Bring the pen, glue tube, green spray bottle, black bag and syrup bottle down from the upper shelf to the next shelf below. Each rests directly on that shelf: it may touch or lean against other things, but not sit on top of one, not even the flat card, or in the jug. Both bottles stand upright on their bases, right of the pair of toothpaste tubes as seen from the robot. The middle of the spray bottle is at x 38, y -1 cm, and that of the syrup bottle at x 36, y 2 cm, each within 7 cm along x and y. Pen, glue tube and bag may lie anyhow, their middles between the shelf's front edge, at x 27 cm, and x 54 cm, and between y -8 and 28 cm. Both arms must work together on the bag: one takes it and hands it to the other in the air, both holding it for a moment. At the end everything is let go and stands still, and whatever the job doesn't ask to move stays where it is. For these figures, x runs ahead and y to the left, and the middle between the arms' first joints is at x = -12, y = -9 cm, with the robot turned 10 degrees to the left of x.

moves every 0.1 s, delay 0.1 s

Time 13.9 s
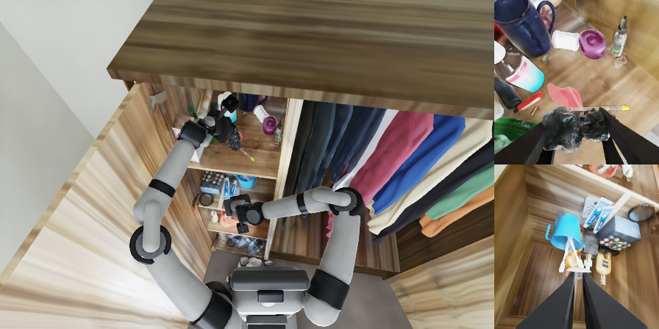C558 R489755370502578563402513486008e567671325 L487681405547568556568513428042e443653296

R509536508499505500500 L498504480497506500500
R507534509499504500500 L497504480497505500500
R506534509499504500500 L496505479497505500500
R506535509499505501500 L496504480498505500500e488503488
R506536508499505501500e498530512 L496504480498505500500e488504488
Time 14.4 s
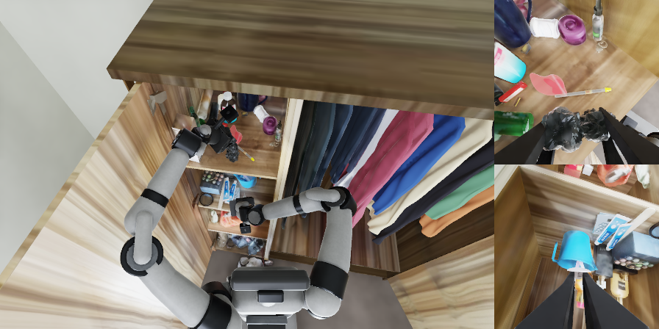C558 R495774376509579560401514496008e565683332 L486684395551572547560509420042e439653289

R506535507499504500500e499531511 L497505480497505499500
R507536506499505500500 L496508481496505500500
R508536507499506500500 L495509481496505500500
R506534507499505500500 L497507481497505499500
R505532506500505500500 L497507482498504499500
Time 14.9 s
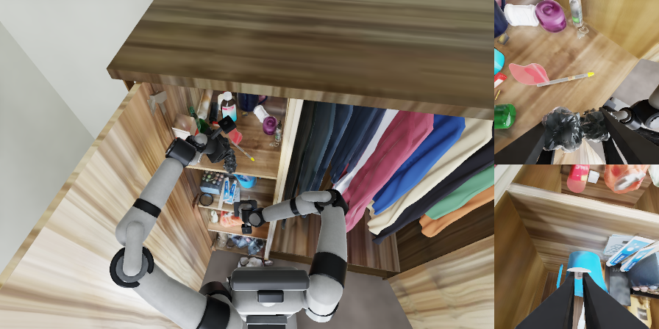C558 R499792381515580558401514505008e564697337 L484687386556574539553505415042e435655284

R502520502 L497504489
R501518500500502500500 L497504490498503500500
R501517503501502500500 L499506488498504500500
R502517504501503500500 L498507488498503499500
R501516500e501517501 L498507489498502499500
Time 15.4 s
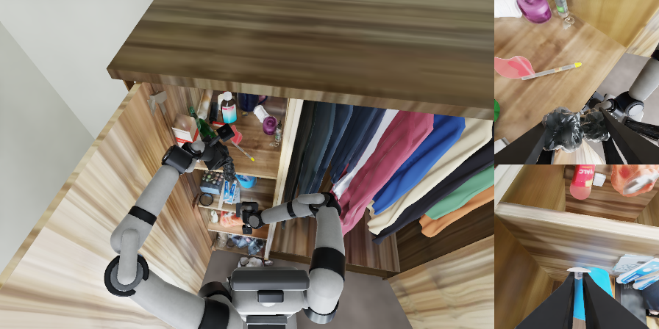C558 R502802383519579558402515511008e562705338 L483691380558574533548502412042e432656280

R499512501500502501500e501516500 L498505490499503500500
R501512500500503500500 L499506490499503500500
R502508502 L499504492499502499500
R500506501501502500500 L499504493
R499505500 L499503493498502500500
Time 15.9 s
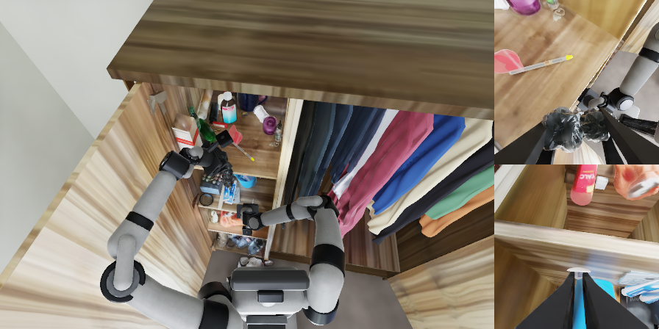C558 R503808383521579557402515515008e561711338 L483694376560574531546500411042e431657277

R500505500 L499504493
R501505500501501500500 L499504493499502500500
R501504500 L499503494
R500502499 L499501497
L500499498
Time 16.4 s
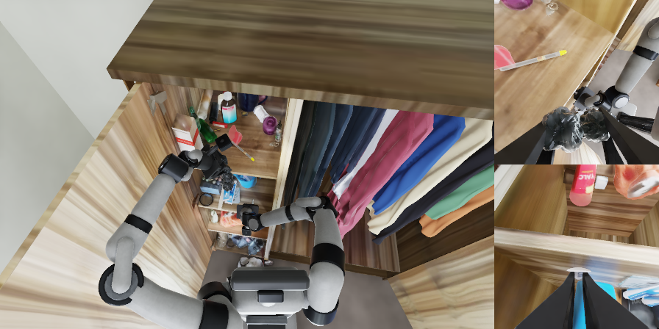C558 R503809384521579558402514516008e561712338 L482696374560575528544498410042e430658276

L500500498
L500500498
L500500498
hold
hold
hold
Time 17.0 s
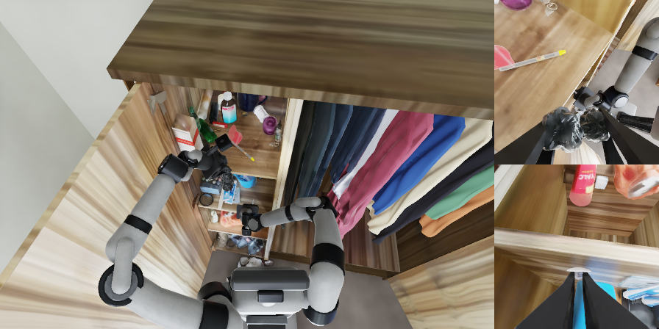C558 R503809384521579558402514517008e560713338 L482696373561575528544498410042e430658275

hold
R501501500499501500540
R501501500499501500540
R500500501500500500531
R500499501500500500512
hold
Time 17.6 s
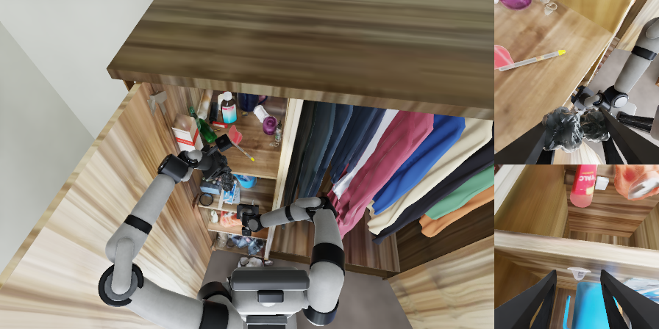C558 R503810383522579558402514517049e560713338 L482696373561575528543498410042e430658275

hold
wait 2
R499497499
R499495498
R499491497500499501500
R498488495500498502500
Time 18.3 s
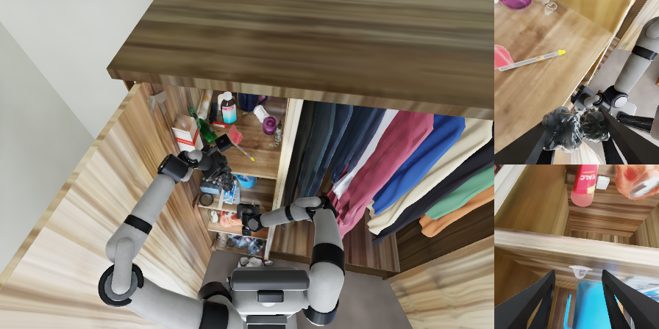C558 R503809383522579558403515517051e561712338 L482696373561575528543498410042e430658275

R499484495500497502500
R500482495500496502500
R499475494500493503500
R500470492500491503500
R501465492501490503500
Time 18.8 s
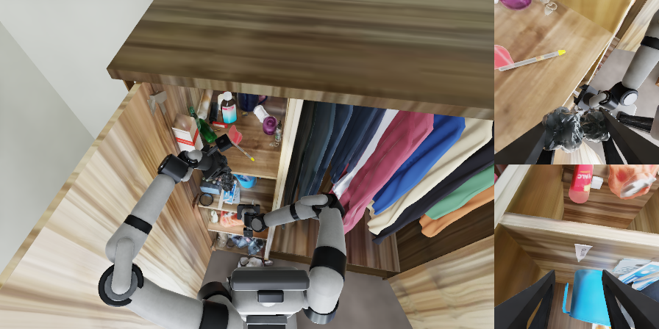C558 R502802380516580558401512510051e564706338 L482696373561575528543498410042e430658275

R502464492501489503500
R503463491501488503500e526472485
R503462492501489503500e527473483
R503462492501489504500
R503462491501489503500
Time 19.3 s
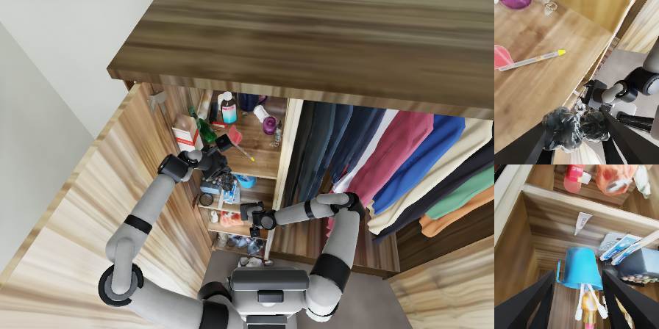C558 R503784374499580560401507490051e576690331 L482696373561575528543498410042e430658275

R502462491501489503500
R501462491501489503500
R502462490501490503500
R503462490501490503500e521481473
R502462490501490503500e520484473
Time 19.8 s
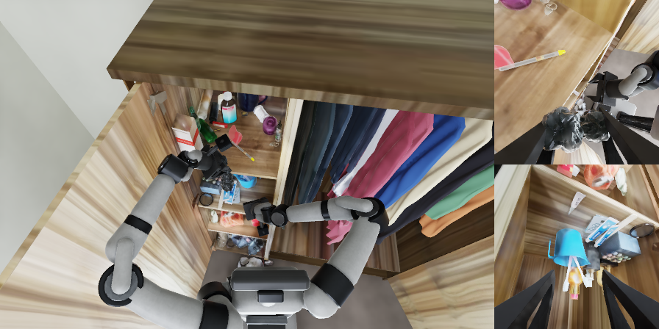C558 R504768370486579559404503473051e584678320 L482696373561575528543498410042e430658275

R503463491501491503500
R502463490501491503500
R500462490501492504500
R499463489501492503500
R499463488501492503500
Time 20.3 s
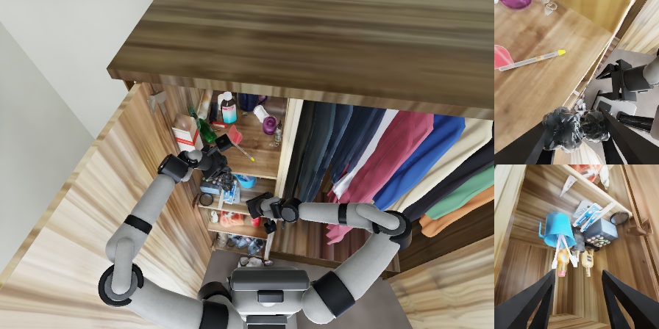C558 R505748365472578556410499457051e592669306 L482696373561575528543498410042e430658275

R497463488501493504500
R497464489501494504500
R495463490502493503500
R494463490503493503500
R491464490503494504500
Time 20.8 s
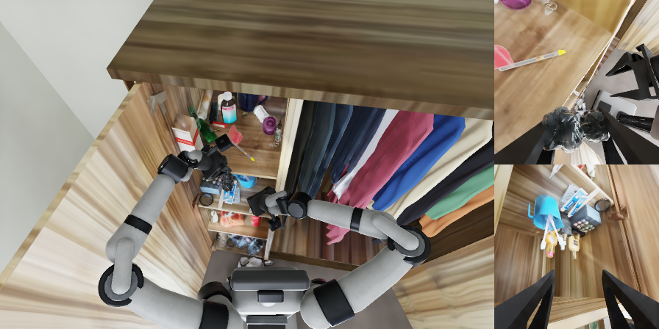C558 R504732361462575554415495447051e595664295 L482696373561575528543498410042e430658275

R489466490502494504500
R486466494502495504500
R486466499503496504500
R485467503503497504500
R481468503503496504500
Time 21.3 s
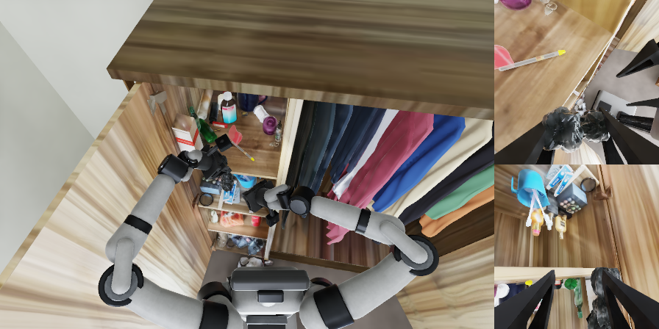C558 R498712359452569554420491440051e594660290 L482696373561575528543498410042e430658275

R479469503503496504500
R479470504502497504500
R482476503502497503500
R485480502502497502500
R491491499
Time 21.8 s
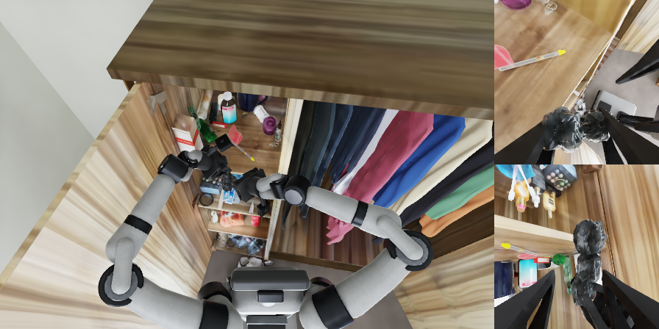C558 R489698362445563555424489436051e591658292 L482696373561575528543498410042e430658275

R495496498
R498500497
R499500498
R499500498
R499500498
hold
R493505503
R488509507500499501500
R488510510
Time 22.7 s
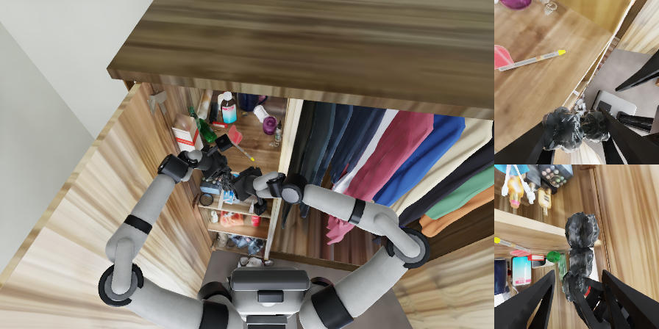C558 R486696361444562554425489434051e589657294 L482696373561575528543498410042e430658275

R493509511
R494506509
R495504508502501501500
R496505508
R497506507
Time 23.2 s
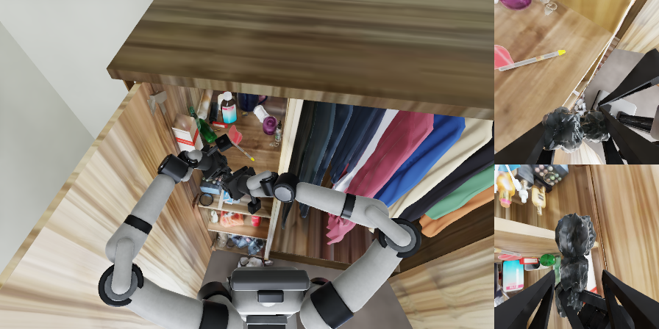C558 R481699364442562553426488434051e587658299 L482696373561575528543498410042e430658275

R496505506
R497504508
R498503508501502501500e501506509
R500502507e502506507
R500501504
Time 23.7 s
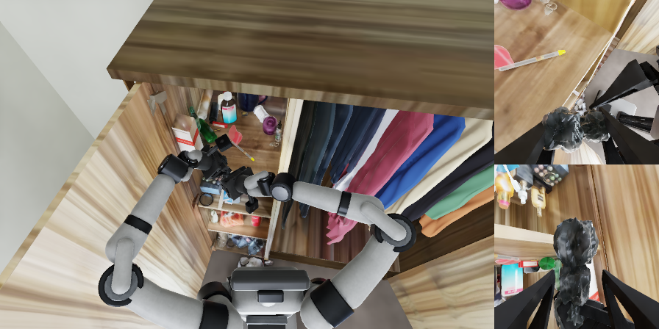C558 R480702366442562554426488434051e586659302 L482696373561575528543498410042e430658275

hold
hold
R500499502
R500499502
hold
hold
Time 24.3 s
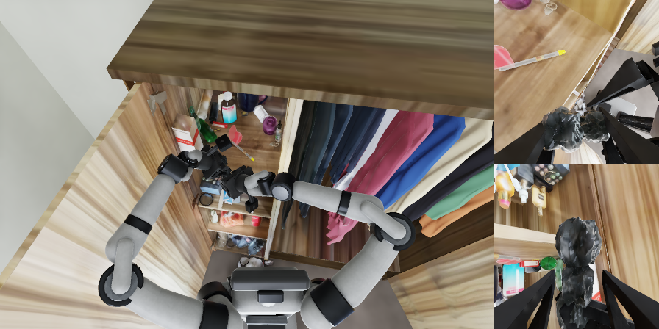C558 R480702366442561555425488435051e586659303 L482696373561575528543498410042e430658275

R500500500500500500460
R500500500500500500460
R500500500500500500463
R500500500500499500481
R500500500500499500481
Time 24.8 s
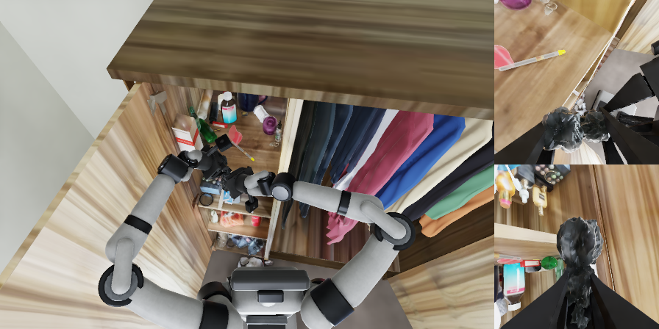C558 R480702367443561555425488435019e586660303 L482696373561575528543498410042e430658275

R500500500500500500481
hold
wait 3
L501500500500500500517
L500500500500500500517
L500500500500500500511
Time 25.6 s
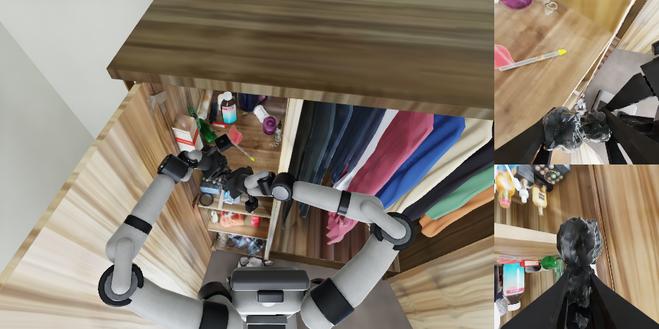C558 R480702366442561555425488435019e586660303 L482696374560575528544499410051e430658275

L502499499
L502499499
L502499499
L502500499
L502499499
L498496497
L493492495498500500500
L491486494499499501500
R502500502 L492482495500499502500
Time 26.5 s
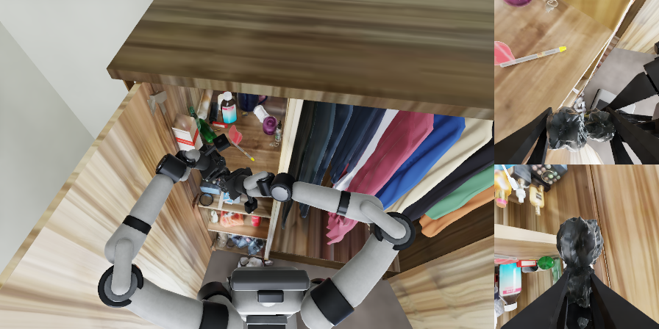C558 R479702365442561554426488434019e586660303 L481695373560575527544497410056e430658275

R502512497498505498490 L487480498500497505500
R501524493496509496490 L482481498499496507500
R498530487495509495490 L483482499501499512500
R494527482496508495490 L484484501502502516500
R496530484496510495490 L490490504504505516500
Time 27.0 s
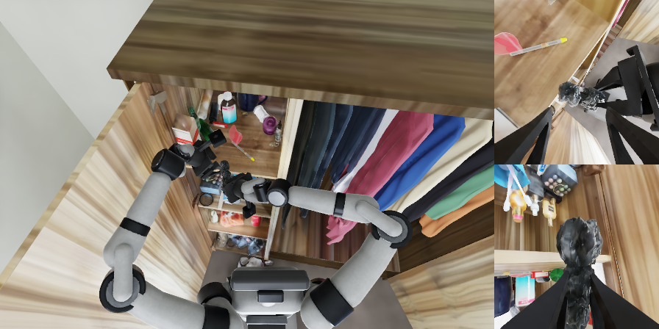C558 R480709366451565558418488443019e585659304 L475687370553581525545498411058e432656273

R497535484496510494490e490504514 L496495506505507515500
R498537485496511494490e489506517 L498500508505508514500
R499539486495511496490 L498502509505508514500
R503540490495512496490 L497504511505509513500
R503538493496512496490 L497506512504510513500e500500510
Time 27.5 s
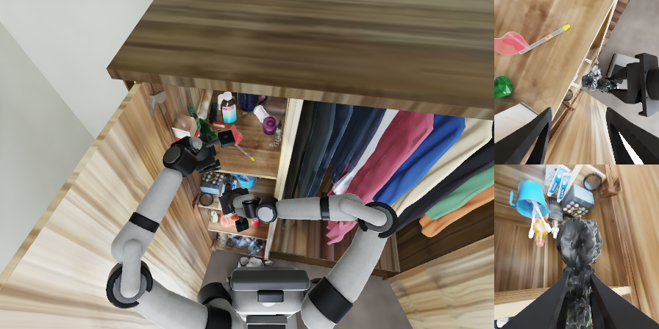C558 R481725362470571563407493463019e579661310 L474685372535590525532514406058e436653275

R505536500498512496490 L497507513504510512500e499501511
R507535506498511497490 L497509513504510512500
R509531514499512498490 L496509514503510512500
R511529518500512498490 L496509514503510512500
R511529517501511498490 L496509515503510512500
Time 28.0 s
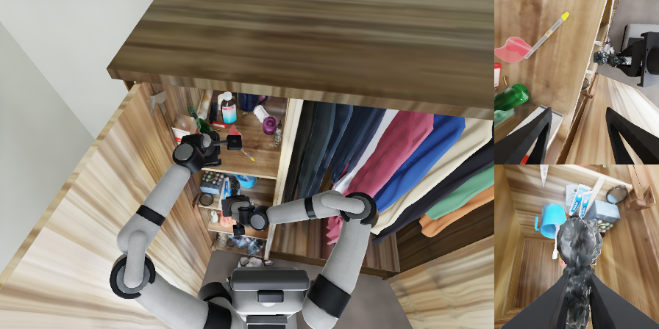C558 R486744365490575565401498488019e571665319 L474688377519595526507525403058e437653279

R512528518501510499490 L494509516504510512500
R511526519501510499490 L494508516503510512500
R513526520501510499490 L494508517503510512500
R513526519502509499490e495522516 L495508517503511512500
R513527519502509499490e496524516 L495508516503511512500
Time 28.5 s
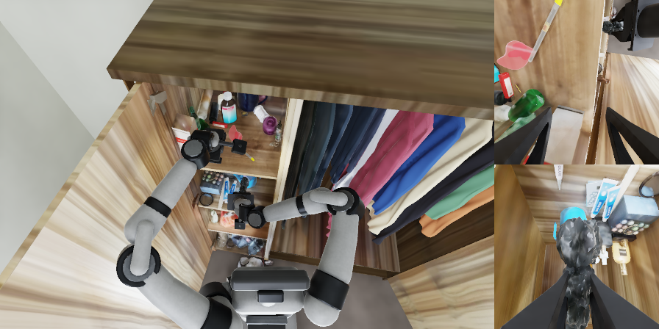C558 R493757376505574568400500508019e566673326 L473691384505596528482528406058e439652285

R514527519501510499490 L494508517502510512500
R514526519502510499490 L494507517502510512500
R514525520503509499490 L495508516501510512500
R514526519502508499490 L495507516501511512500
R514525519502508500490 L495506517501511512500
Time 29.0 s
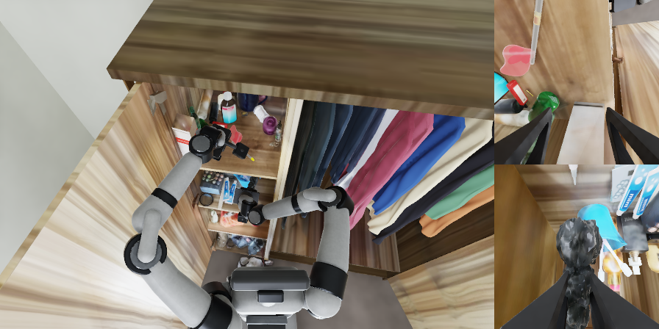C558 R501768386518571569403501524019e563682332 L472694390492595530461525411058e441653290

R514525519503509500490 L495506516501510512500
R514526518503508499490 L497505516501510512500
R514526518502508499490 L498504516501510512500
R513524517502507500490 L497504516500510512500
R512523515502507500490 L497505516500511513500
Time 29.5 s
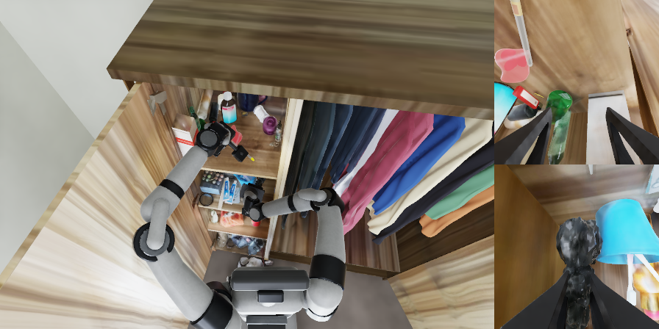C558 R511782399531567568409500541019e560694336 L470698398477591534439513422058e445653297

R510522512502506500490 L497505517500511513500
R507519510502504500490e498523504 L498504516499510512500
R505517508502503500490e499521503 L498503515499509512500
R506517506501504500490 L498503513499508511500
R502511505 L499503510500505507500
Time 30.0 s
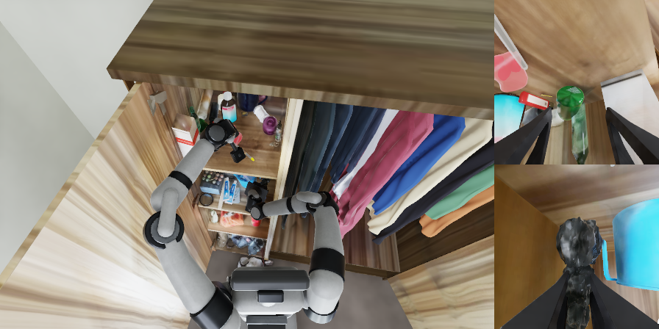C558 R517791405538564567413500549019e559704338 L469700405464586537425497434058e449655304

R499508503 L498502509500505507500
R498508502501501500490 L497501509499505508500
R498508502 L498501509499504507500
R496507501 L499501508500503505500
R497506500 L498501508499504505500e511499504
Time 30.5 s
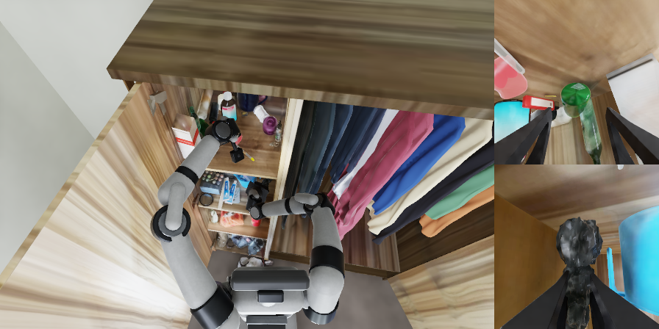C558 R519795407540563566415500552019e558708339 L469701408457582538421486441058e453656308

R498506499 L498501508499504506500e513500505
R496507499 L500501509500504507500
R496507499 L503499508500505506500
R496504499 L500499506500503503500
R497501499 L498500504
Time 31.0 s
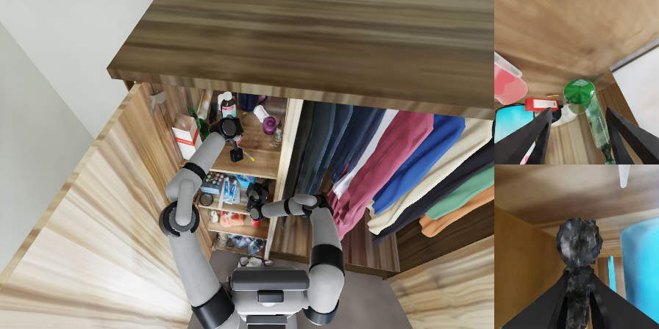C558 R519798407541563566415500553019e557710339 L470701411451578539419476446058e457656311

R497500500 L497500503
R497501500 L498499502
R497501500 L498499502
R497500500 L498499502
R497500499 L499499502
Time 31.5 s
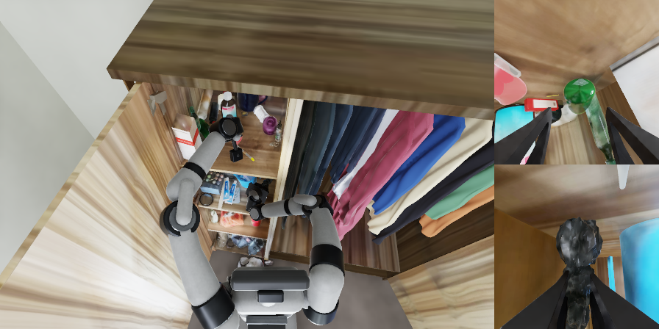C558 R519798407541563566415500552019e557711339 L469701411451578539419476446058e457656311

R498500499
hold
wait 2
R500500500500500500533 L495504505
R500500500500500500533 L490508509499500502500
R499500500500500500527 L488512510
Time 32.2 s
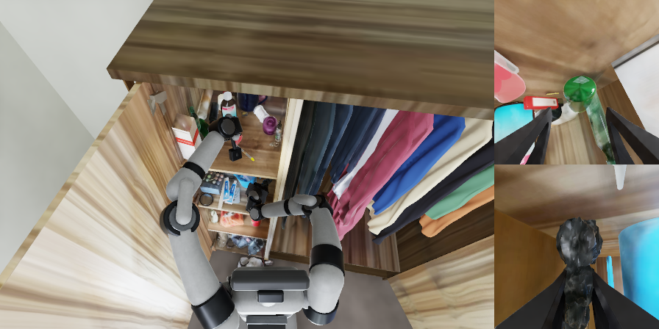C558 R518798407540563567415500552034e557711339 L467701413450577540419476446058e457657312

R500500500500500500507 L492513509
R500499498 L494511509499501501500
R500497496 L492509509
R497494493 L493510508499500501500
R496490493500500501500 L494510507
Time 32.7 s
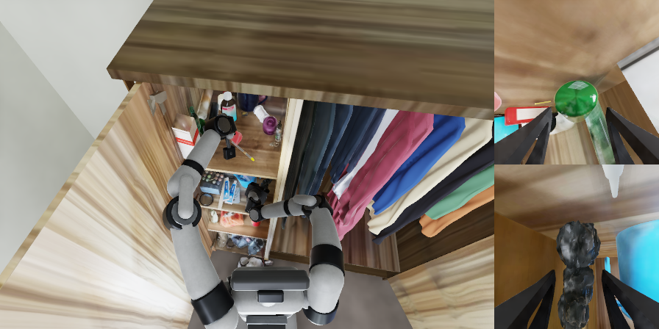C558 R517799406539563567414499552050e557711339 L462706417449577539420473446058e457660316

R495487492499500501500 L495510506
R496488491498500500500 L496508505
R499492494 L497505504
R501493494499500500500 L500502502
R502493494 L502501500
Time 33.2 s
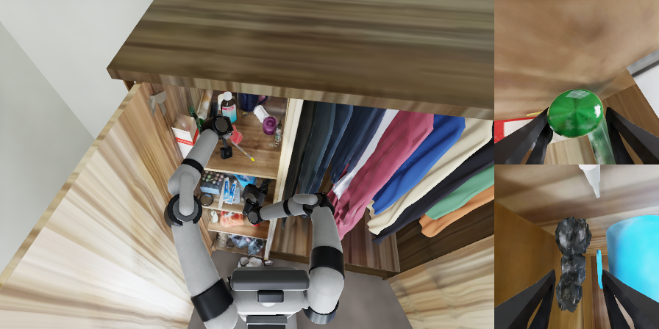C558 R513794402537564567413498549050e557707339 L459710420448577538420473446058e457662318

R501493495498501500500 L502500500
R502494496
R502495495498501500500
R501494495
R501494495
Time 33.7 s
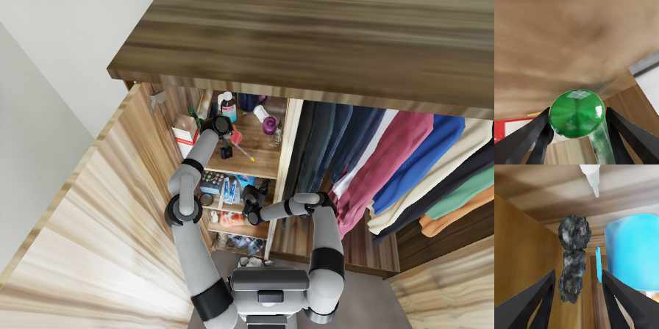C558 R512792399535566567412498548050e558704338 L459710420448577538420473446058e457662318

R502495498
R502497499
R503498500
R503498500
R503498500
R503499500
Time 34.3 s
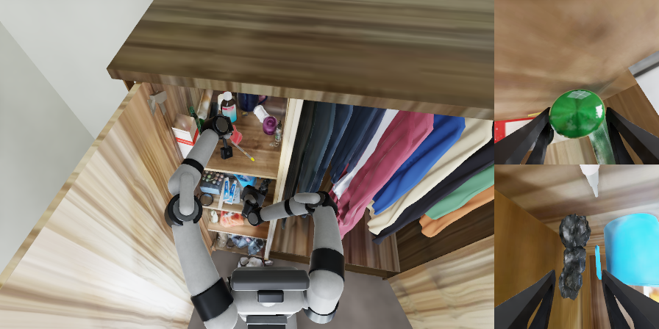C558 R512791398535566566412499548050e558703338 L459710420448577538420473446058e457662318

R502499500
hold
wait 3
L500500500500499500492
L500500500500499500492
L500500500500500501485
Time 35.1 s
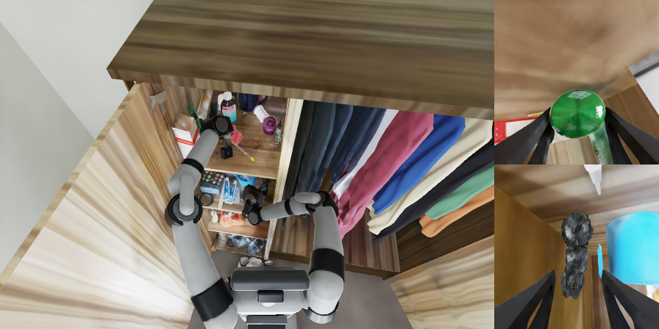C558 R513790398536566566413499549050e558703338 L460710420448577538420472447052e458662318

L499500500500500500485
L499500500500499500485
L499500500500499500485
L499499500500500500492
L499500500500500500485
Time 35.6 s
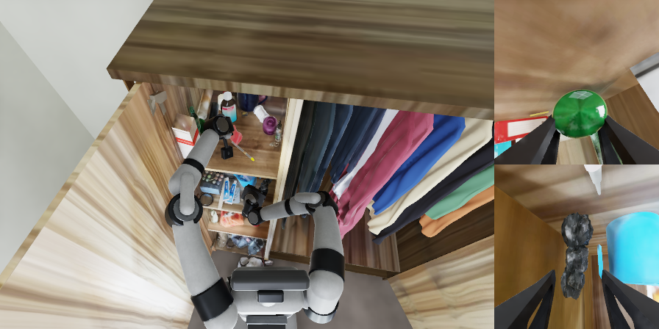C558 R513790398536566566413499549050e559703338 L460710420448577538420472447037e458662318

L499500500500500500492
L499500500500500500492
L500500500500500500492
hold
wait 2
R495489492496497502511 L506492492
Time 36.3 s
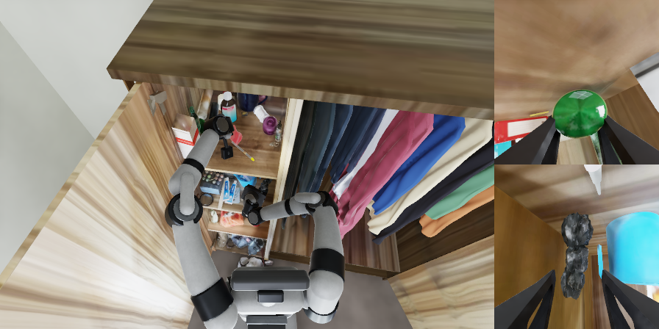C558 R513790398536566566413499549050e559702338 L460710420448577538420472447036e458662318

R491479484492496503511 L512485485
R489470484493495504507 L516481481501502499490
R492471484493495503500 L514481481503502498490
R496474482492495503500 L509486480502502497490
R495473483493495504500 L507489479502503496490
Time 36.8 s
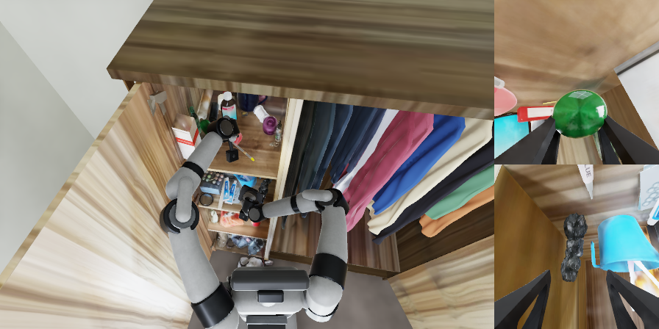C558 R509781390529575559410500544061e564694336 L466705413450577540418474448036e457658313

R496472483493495505500 L508490479503504495490
R497473482493494504500 L509490478503505494490
R499471482493494505500 L509491473504506492490
R500471482492495505500e527489484 L509491469505507491490
R502470483492495506500e528491483 L507492467505507490490
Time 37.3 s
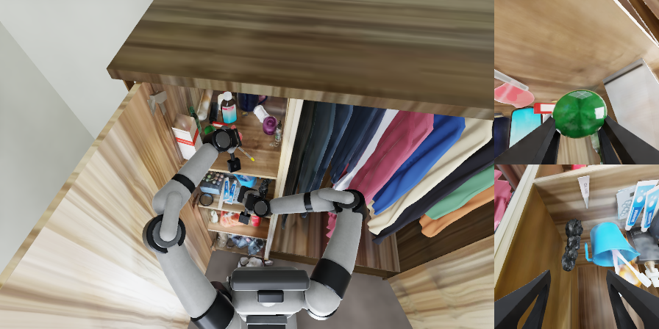C558 R505765379516586549406498534061e575683329 L471701400463580547412485456036e449653299

R505472482492496506500 L507492467506507489490
R508475480492496506500 L506494466506508489490
R507471482492495507500 L506495466506508489490
R506468485493495508500 L505495466506507489490
R508470485493496508500 L505496466506507489490e475514461
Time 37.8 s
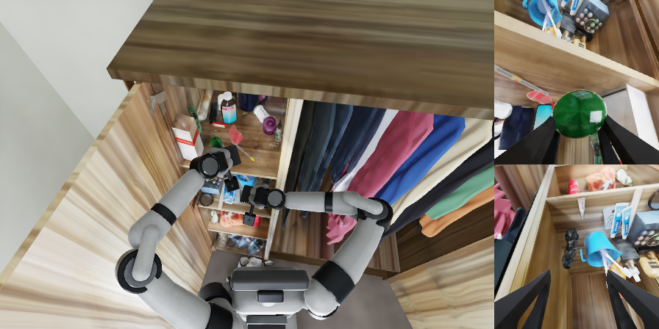C558 R507751370504593538404493527061e587678320 L475700385483581557406503467036e440652281

R509471485492496508500 L505496466506508489490e475518461
R509469486492496508500 L505497467506508488490
R509469488493497508500 L505499466506507488490
R507469486493497509500 L506500465506508489490
R506469485492497509500 L507499465507508488490
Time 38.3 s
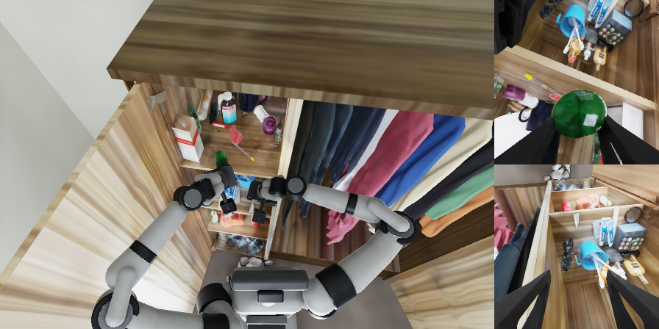C558 R511734361487597522404482521061e597673308 L479700366509576565405526482036e429662260

R506469486492497509500 L507499466507508487490
R505469487493497509500 L508501465507508487490
R507468490493498509500 L508501465507509487490
R504468489492498509500 L509502465506510485490
R501468489492498509500 L509501467506510484490
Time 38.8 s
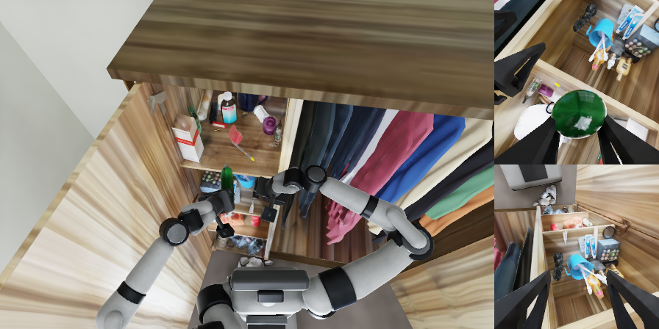C558 R511719353471595508406470518061e601671299 L483701351531565569411545498036e424676242

R496468489493497510500e505503498 L509502470504511484490
R493468490493497510500e504504502 L510502472503512483490
R488474489491497509500 L510501476502512485490
R486481491492497507500 L511499479502512487490
R487485496495498505500 L509497486502509491490
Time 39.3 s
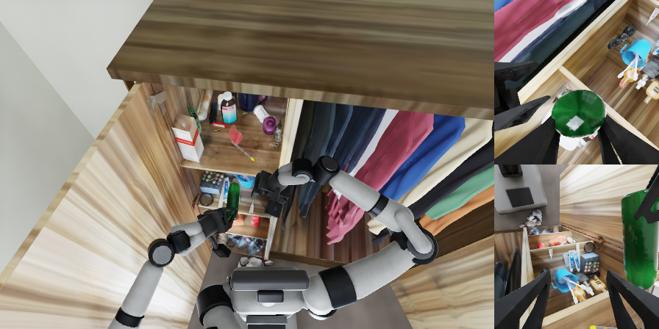C558 R509702346456590494411458518061e602671298 L487703337560548564428568516036e423696231

R488489497496498504500 L506498489500508493490
R488490498496498504500 L505498491499508494490e501495500
R489490498497499504500 L504499493499507495490
R491492500497500503500 L504501494499505496490
R493493501498500503500 L504500494500505496490
